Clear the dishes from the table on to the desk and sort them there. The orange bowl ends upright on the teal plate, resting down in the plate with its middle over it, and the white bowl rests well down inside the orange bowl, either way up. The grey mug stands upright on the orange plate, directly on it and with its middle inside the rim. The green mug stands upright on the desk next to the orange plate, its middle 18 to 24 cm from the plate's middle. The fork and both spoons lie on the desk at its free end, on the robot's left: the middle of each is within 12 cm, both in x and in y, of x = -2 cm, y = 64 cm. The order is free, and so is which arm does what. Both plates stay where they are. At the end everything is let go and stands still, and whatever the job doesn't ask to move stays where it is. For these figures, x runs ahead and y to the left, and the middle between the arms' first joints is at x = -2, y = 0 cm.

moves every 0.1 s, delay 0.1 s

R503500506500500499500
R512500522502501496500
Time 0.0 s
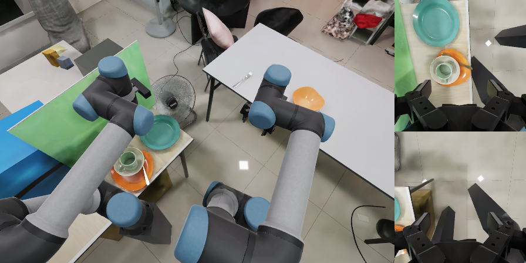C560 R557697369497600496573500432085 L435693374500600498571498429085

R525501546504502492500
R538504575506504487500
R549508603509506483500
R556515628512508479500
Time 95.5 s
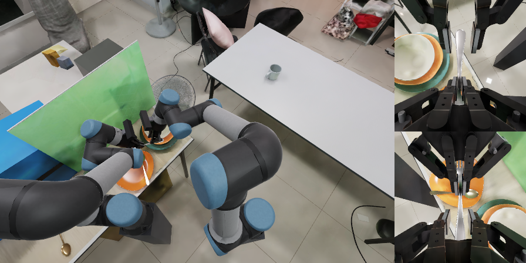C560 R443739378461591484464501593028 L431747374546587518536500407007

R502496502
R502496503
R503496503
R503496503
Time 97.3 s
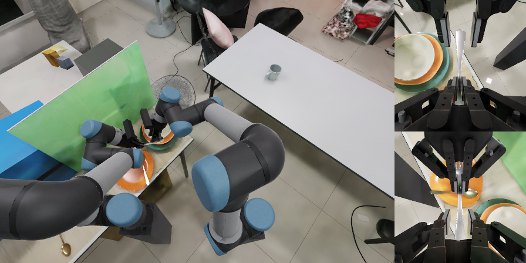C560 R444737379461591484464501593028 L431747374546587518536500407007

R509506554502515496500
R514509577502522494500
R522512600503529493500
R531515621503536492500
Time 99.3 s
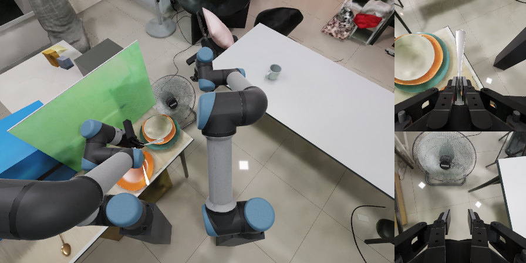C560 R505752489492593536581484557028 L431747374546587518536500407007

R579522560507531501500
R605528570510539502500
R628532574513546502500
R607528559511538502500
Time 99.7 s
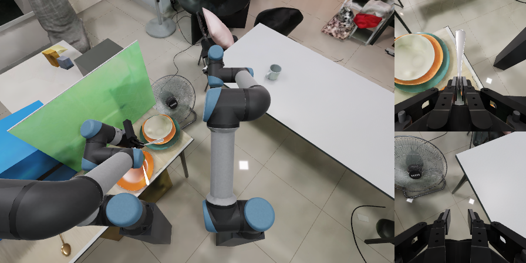C560 R527757505504590543594482529028 L431747374546587518536500407007

R625531560513543502500
R592525541510532502500
R609528541512537503500
R623531537515541503500
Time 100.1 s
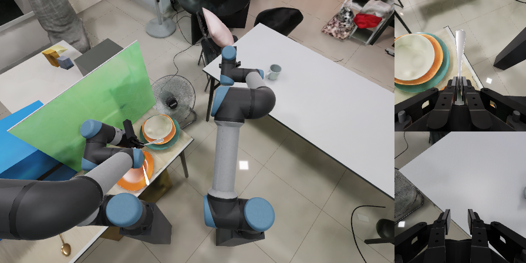C560 R555763519518585549598482495028 L431747374546587518536500407007

R601526528512533503500
R612529525514536503500
R614529519515536503500
R618530514516537503500
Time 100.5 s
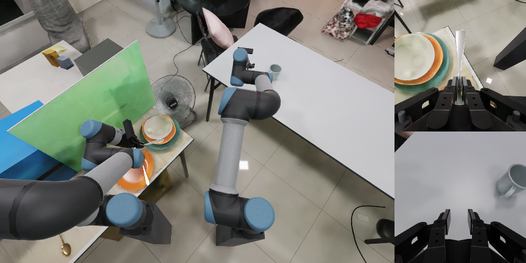C560 R582769526531580551592487464028 L431747374546587518536500407007

R615530509517536503500
R604528503515532502500
R585524500513527502500
R562519498509519501500
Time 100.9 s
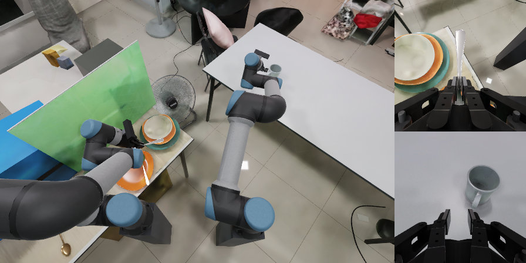C560 R609774528545574550578495437028 L431747374546587518536500407007

R539514497506513501500
R522511498503507500500
R511508498502504500500
R505507498
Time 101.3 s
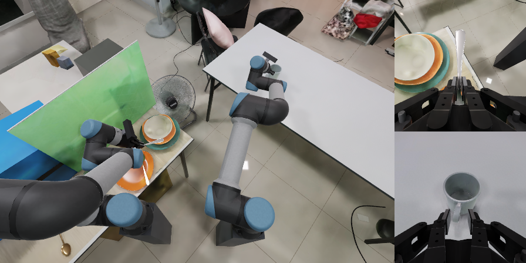C560 R621777527551571549569500428028 L431747374546587518536500407007

R502506499
R501506499
R500507499
R500507499
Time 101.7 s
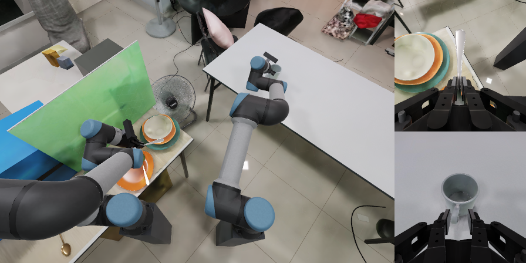C560 R622777527551571549569501427028 L431747374546587518536500407007

R500506498
R500506499
R500504499
R500503499
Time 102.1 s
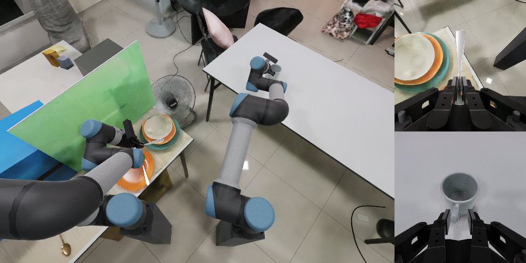C560 R622778527551571549568500427028 L431747374546587518536500407007

R500502499
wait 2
L498500500
L490502501500496500493
L478506502500492500493
L463510503500486500493
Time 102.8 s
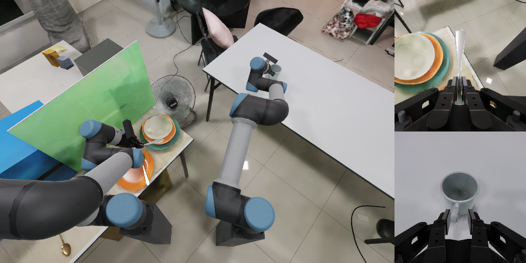C560 R622778527552571549568500427028 L429747374546587519538500407007

L447514503500480500493
L431519500500475500493
L416524494500469500493
L403528485500464500493
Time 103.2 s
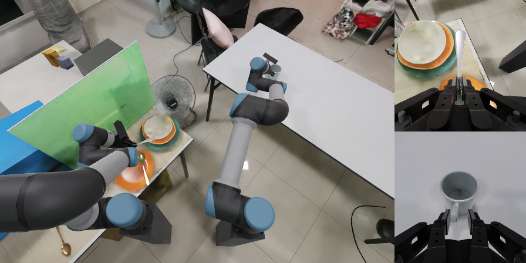C560 R622778527552571548568500427028 L419750375543587525551500414007

L393532474500460500493
L386535461500457500493
L382538446500454500493
L410529453500464500493
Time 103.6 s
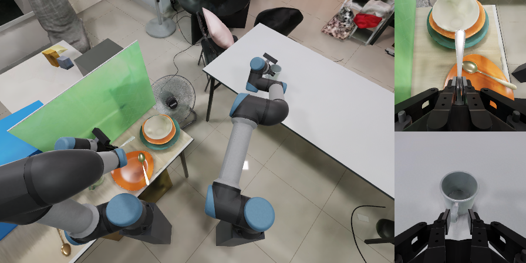C560 R622778527552571548568500427028 L393757371533587538575500434007

L411531440500463500493
L414533427500461500493
L412536410500456499493
L432529425500465499493
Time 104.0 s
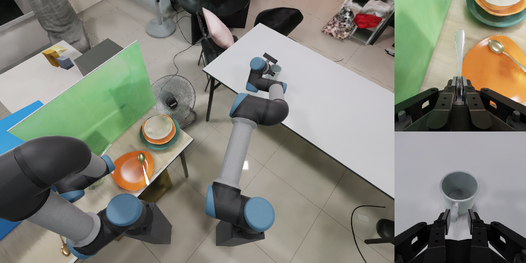C560 R622779527552571548568500427028 L370765358519587546592501462007

L437531413500463499493
L444532403499462500493
L448535390499459500493
L462528411499467500493
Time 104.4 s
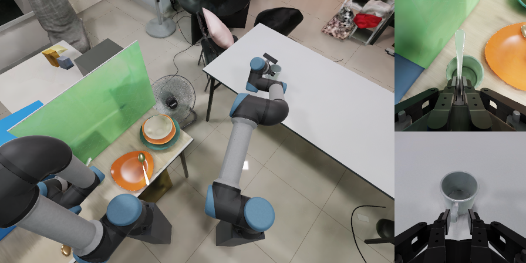C560 R622779527552571548568500427028 L350773335501587550600500497007

L470528406500466500493
L479527404500466500493
L486528399500465500493
L493528399500465500493
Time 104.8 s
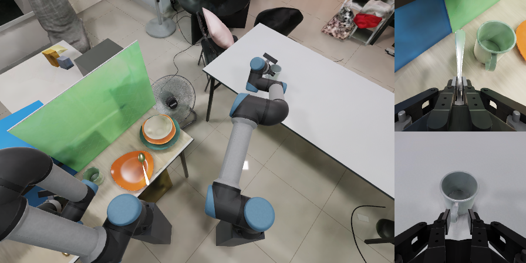C560 R622779527552571548568500427028 L342780312487587548597500526007

L500526406500468500493
L505522418500472500493
L507518434500477500493
L507513452500484499493
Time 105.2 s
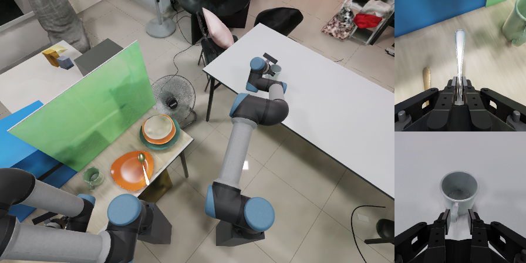C560 R622779527552571548568500427028 L340785292476587544588501548007

L506508469500489499493
L504505482500494499493
L502503491500497500493
L501502496
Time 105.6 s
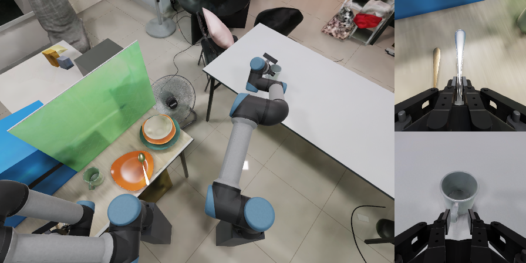C560 R622779527552571548568500427028 L341788283472587541582500557007

L501501498
hold
hold
hold
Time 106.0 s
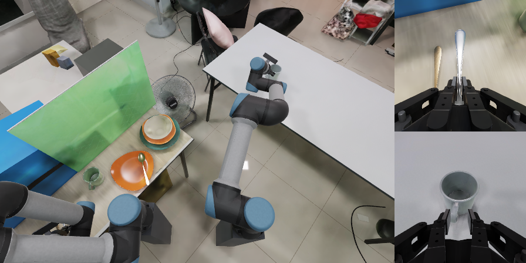C560 R622779527552571548568500427028 L341788283471587541582500558007

R500504500500500500509 L501503500
R500508500500500500509 L501506500
R501513501500499500519 L501510500
R501518501500499500519 L500512500
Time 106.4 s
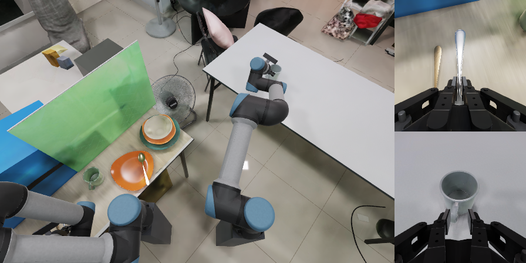C560 R622779527552571548568500427031 L342789283471587541582500558007

R502520502500499500518 L499514500
R503521503500499500517 L499514500
R504520504500500500511 L499514500
R506519505500500500509 L499514500
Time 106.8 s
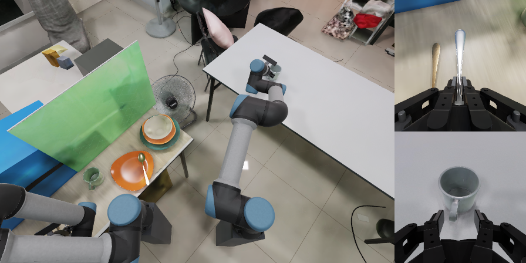C560 R623784527551571549569500427052 L342792283471587541582500558007

R507517507 L499514500
R508516507 L498515500
R508516508 L498515500
R508515508 L498514500
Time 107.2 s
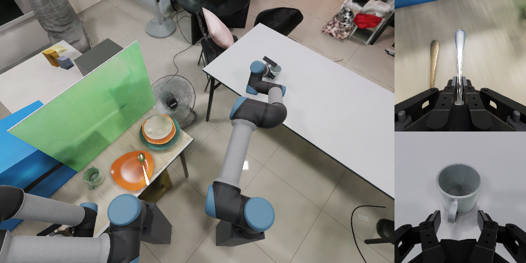C560 R624787529551571549568500427056 L342795283471587541582500558007

R507514507499499500495 L498513500
R507512506499499500495 L499512500
R506509503499499500479 L499511500
R505507501500500500479 L499511500
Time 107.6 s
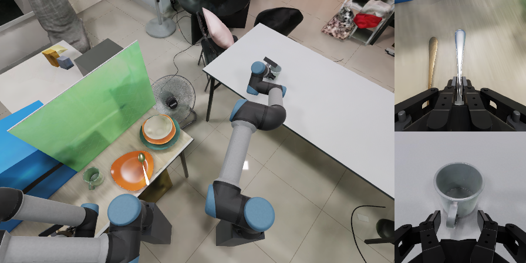C560 R626790530551571549569500427054 L342799283471587541582500558007

R504505499500500500475 L498510500
R503504498500500500475 L498510500
R502503498500500500488 L498507500
R501503498500500500491 L498505500
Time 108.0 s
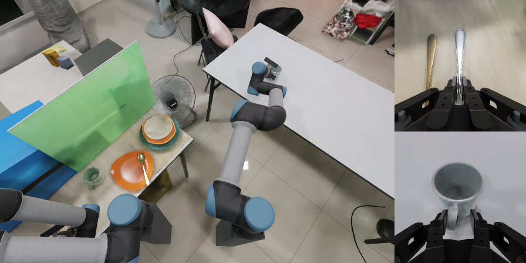C560 R627791530551571549569500427031 L342801283471587541582500558007

R500503499 L499503500
R500502499
R500502499500500500474 L499501500500500500515
R500502499500500500474 L498500500500500500515
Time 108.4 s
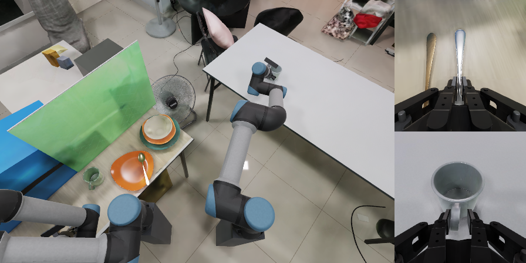C560 R628791530551571549569500427026 L342802283471587541582500558007

R500502499500500500474 L498500500500500500515
L498500500500500500515
R500502499500500500487 L498500500500500500510
R500502499500500500488
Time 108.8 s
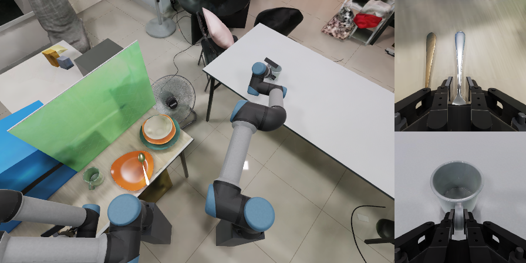C560 R628791530552571549569500427012 L342802283472587541582500558022

R500502500500500500488
R500501500
R500501500
R500501500
R500502500
R500502500
R499491499 L500492500
R499481498 L500485500
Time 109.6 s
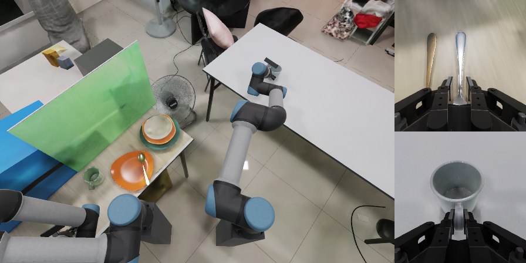C560 R628791530552570549569500427012 L341802283471587541582500558022

R497462489 L501473500
R495444480 L502464500
R493429471 L502452500
R491420465 L502443500
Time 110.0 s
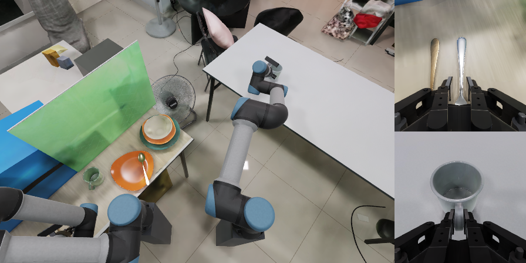C560 R627785528551571548569500427012 L341796283471587541582500558022

R492435472 L503454500
R492432470 L503450500
R491430468 L504447500
R490423464 L503440500500500500505
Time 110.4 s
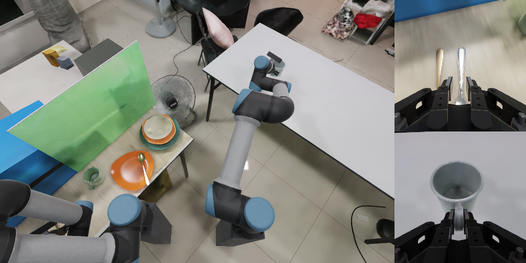C560 R625770520551571548568500427012 L341784283471587541582500558022

R490417461 L504435500500500500505
R492433469 L504449500500500500506
R492432469 L504449500500500499506
R491431468 L504449500
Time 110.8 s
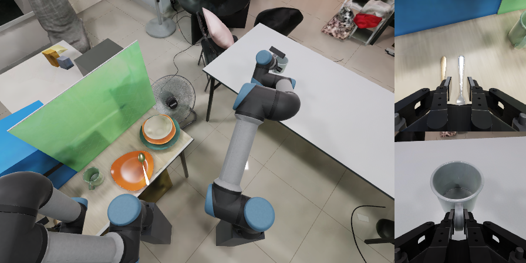C560 R622753512551571548568500427012 L341769283471587541582501558026

R492434469 L503453500
R492439471 L502457500
R494454479 L502470500
R496468487 L501481500
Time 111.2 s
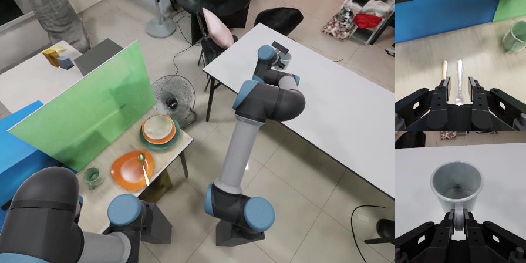C560 R620739505552571548568500427012 L341758283471587541582500558027

R498480493 L501490500
R499487497 L500496500
R499491498
R499493499
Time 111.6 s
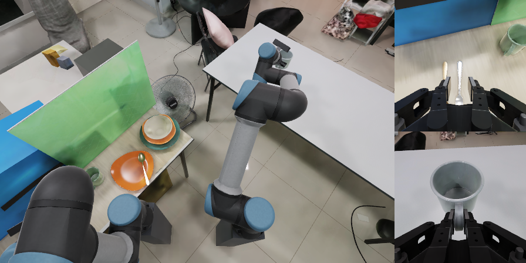C560 R620734502552571548568500427012 L342754283472587541582500558027

R499493500
R499493500
R499493500
R499493500
R499493500
R499494500
R499494500
R499496500
R500497500
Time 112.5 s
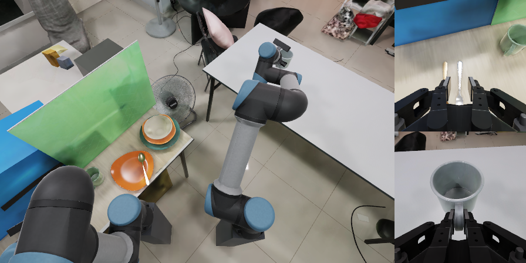C560 R620733502552571549568500427012 L341754283472587541582500558027

R500498501
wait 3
L500500502
L500502507500500499500
L500505516500501497500
L500508528500502495500
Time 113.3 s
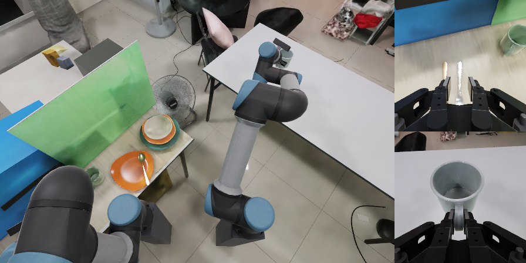C560 R620733502552571549569500427012 L341755284472587541582500558027

L502513540500504493500
L504516552500505491500
L507520563499505489500
L512523572498506487500
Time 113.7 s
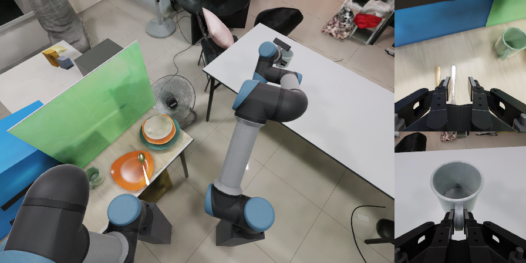C560 R620732502552570549569500427012 L341757292477588541583496556027

L518526580497507486500
L525528586495507485500
L533529590493508485500
L541530592491508485500
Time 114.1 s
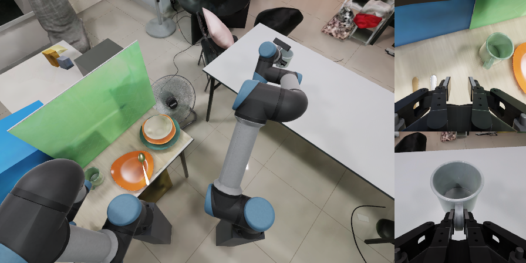C560 R620732502552570549569500427012 L345763311489591540585488551027

L549531592490508486500
L558531590488508488500
L565531586487508489500
L572530580486508492500
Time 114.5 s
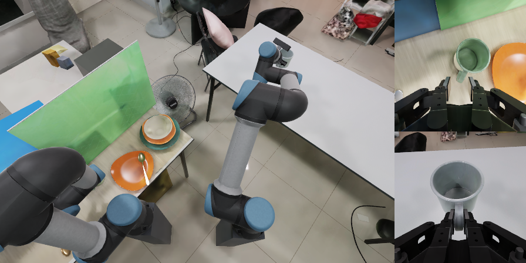C560 R620732502552570549569500427012 L358771336504595531587481546027

L577530573485508494500
L581529565485508496500
L584528557485508498500
L585526549486508500500
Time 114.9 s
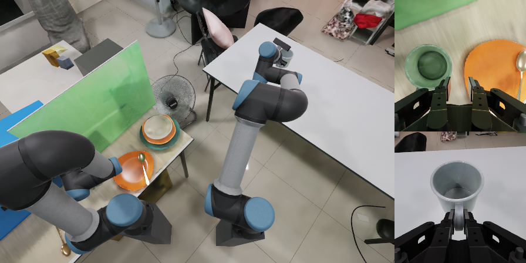C560 R620732502552570549569500427012 L377778353510598519589483543027

L584524541487508502500
L582522533488508504500
L578521526490507505500
L574519519491507506500
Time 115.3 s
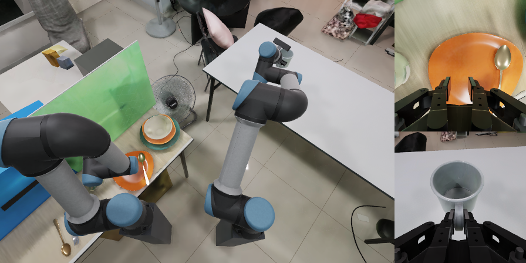C560 R620732502552570549569500427012 L395783362509599509591488539027

L568517513493506506500
L561515508494506506500
L552512505496505506500
L544510502497504505500
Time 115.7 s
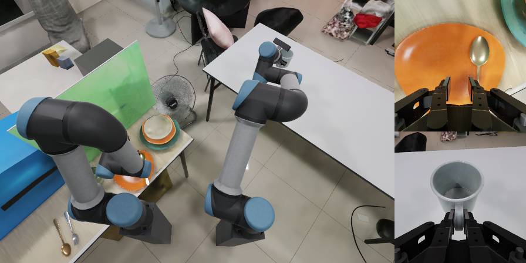C560 R620732502552570549569500427012 L412787366505600503594495534027

L534508500497503504500
L524506499498502503500
L515504498499502502500
L508502498
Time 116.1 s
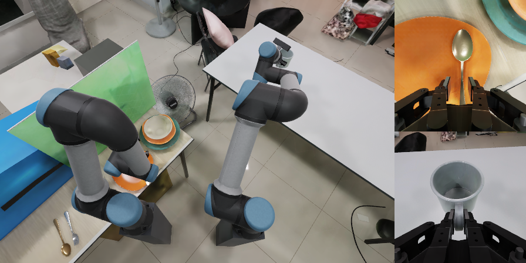C560 R620732502552570549569500427012 L421789367501600501595499532027

L504501498
L501501498
L500501497
L500501497
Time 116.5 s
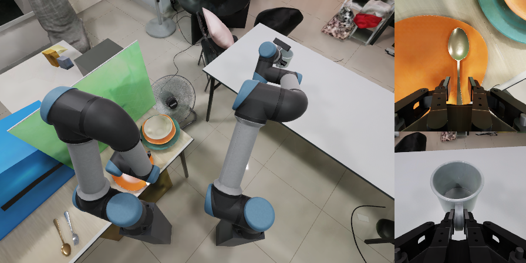C560 R620732502552570549569500427012 L423789367500600501595499531027

L500501497
L500500497
L499500498
L499500498
L499500498
L499500498
L499500498
L499500498
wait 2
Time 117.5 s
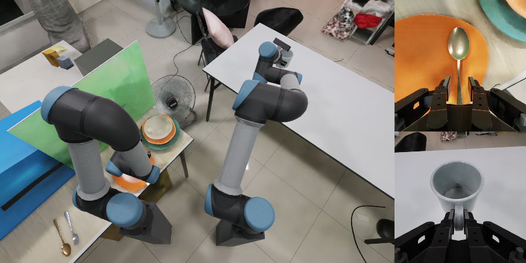C560 R620732502552570549569500427012 L422789366500600500595500531027

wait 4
L500505501
L500511501500499500500
L500516501
L500520501
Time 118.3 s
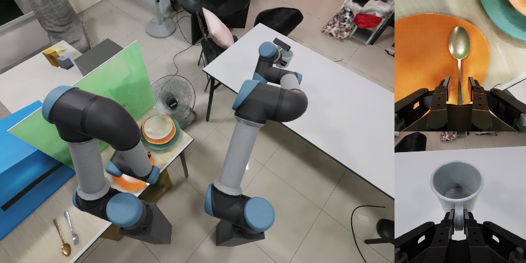C560 R620732502552570549569500427012 L422791366500600500595500531027

L500522501
L500523502500498500500
L500523502
L501523502
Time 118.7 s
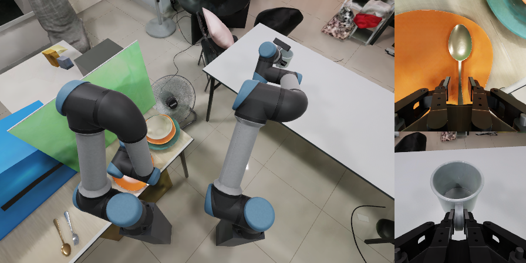C560 R620732502552570549569500427012 L422795366500600500595500532027

L501520502
L501518502
L501513502
L501509501
